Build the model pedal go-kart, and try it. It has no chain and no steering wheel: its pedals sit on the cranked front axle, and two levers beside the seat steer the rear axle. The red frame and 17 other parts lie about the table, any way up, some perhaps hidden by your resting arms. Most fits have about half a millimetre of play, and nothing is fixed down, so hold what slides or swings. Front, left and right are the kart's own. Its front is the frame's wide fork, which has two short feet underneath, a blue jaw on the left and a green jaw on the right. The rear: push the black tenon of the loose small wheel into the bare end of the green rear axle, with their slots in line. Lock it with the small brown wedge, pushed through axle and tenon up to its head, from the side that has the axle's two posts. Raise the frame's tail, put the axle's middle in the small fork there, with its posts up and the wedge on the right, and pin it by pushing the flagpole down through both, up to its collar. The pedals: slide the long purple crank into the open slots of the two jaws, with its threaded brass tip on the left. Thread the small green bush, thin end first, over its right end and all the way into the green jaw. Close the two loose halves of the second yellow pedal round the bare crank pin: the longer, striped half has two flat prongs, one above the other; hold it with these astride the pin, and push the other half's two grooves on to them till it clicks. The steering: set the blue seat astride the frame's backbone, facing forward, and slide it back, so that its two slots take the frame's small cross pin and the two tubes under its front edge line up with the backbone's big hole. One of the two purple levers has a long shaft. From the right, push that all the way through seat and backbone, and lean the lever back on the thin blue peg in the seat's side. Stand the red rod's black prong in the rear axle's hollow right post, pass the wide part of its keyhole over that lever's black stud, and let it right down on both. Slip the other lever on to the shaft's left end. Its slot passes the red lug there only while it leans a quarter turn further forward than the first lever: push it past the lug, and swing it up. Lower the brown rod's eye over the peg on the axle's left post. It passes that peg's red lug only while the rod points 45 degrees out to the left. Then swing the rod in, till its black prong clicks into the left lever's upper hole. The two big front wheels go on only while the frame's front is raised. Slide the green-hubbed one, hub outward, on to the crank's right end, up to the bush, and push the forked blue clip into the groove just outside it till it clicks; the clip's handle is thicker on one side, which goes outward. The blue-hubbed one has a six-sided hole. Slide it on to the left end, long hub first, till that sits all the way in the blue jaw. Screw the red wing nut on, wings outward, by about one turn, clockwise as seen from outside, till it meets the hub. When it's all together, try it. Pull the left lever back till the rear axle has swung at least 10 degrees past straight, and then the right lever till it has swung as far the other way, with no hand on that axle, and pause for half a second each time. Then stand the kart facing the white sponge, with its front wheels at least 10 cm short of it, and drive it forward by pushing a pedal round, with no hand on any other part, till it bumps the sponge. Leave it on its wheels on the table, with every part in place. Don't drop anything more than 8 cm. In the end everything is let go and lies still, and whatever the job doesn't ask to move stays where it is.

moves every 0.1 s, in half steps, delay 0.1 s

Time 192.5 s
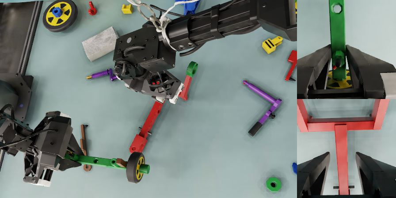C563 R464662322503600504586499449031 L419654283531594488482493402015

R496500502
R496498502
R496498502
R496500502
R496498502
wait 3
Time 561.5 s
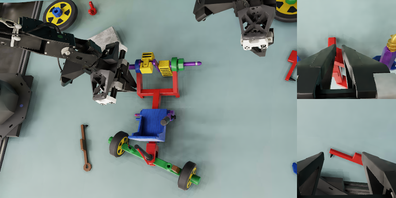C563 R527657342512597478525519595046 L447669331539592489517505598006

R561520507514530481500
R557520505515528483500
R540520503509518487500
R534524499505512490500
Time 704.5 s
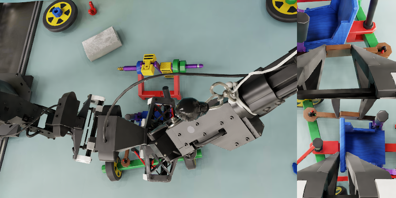C563 R461650290451585520511484598006 L446660296585551486484499401029

R496500498 L504500520
R498500498 L504500518
L504500518
L504500518
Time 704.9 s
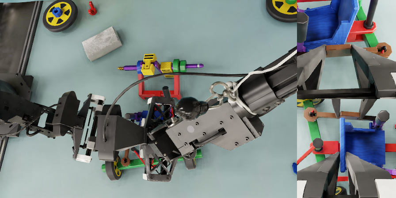C563 R461650290451585520511484598006 L446660297585551485484499401029

L504500518
L504500518
L503500516
R498498498 L503500516
L503500516
L503500516
R498498498 L503500516
R498498498 L503500516
L503500516
L503500516
L503500516
L503502510
L500502504
L500500504
L503500506502498500514
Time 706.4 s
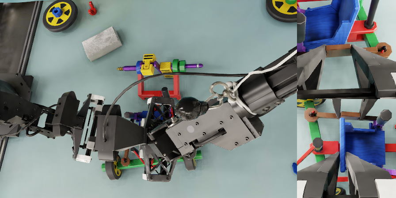C563 R461650290451585520511484598006 L446660297585551486484499401029

L503500508502498500506
L505498508
R504504502 L510488505
R504506504 L512484503497498494500
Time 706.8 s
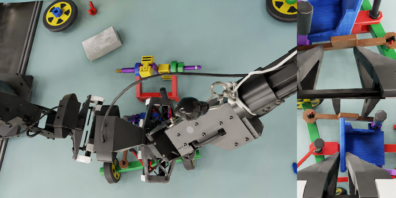C563 R460649290450584519511484598006 L444663297583554487484501401035

R504506504 L512484503497498494500
R504506504 L512482503497498494500
R504506504 L513482507497498494500
R504506504 L513482509497496494500
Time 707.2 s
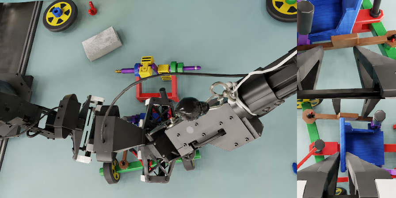C563 R460649290449584519511484598006 L444663297583554486483501401035

R504506504 L515480511497496492500
R504506504 L515480513497496492500
R504506504 L515480515497496492500
R504506504 L515480515496496494500
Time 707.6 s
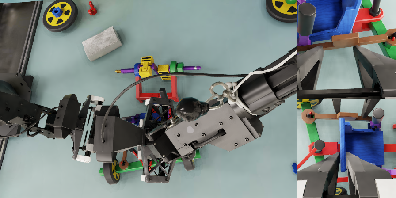C563 R460649290450584519511484598006 L444663297583554486483502402035

R504506504 L515480513496496494500
R504506504 L515480515497496494500
R504506504 L515478511497496492500
R504506504 L515478511497496492500
